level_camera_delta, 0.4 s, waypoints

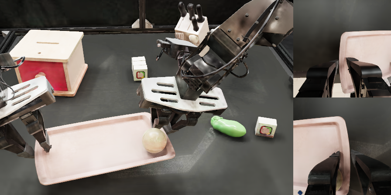R 25 394 428, -38 89 24, 91 32 26, 18. L -180 384 368, 32 94 12, 89 -34 29, 15. Camera 481, 0 60 80, 100 0 0

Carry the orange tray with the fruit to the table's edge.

R499505502500501502482 L501507502500501500485
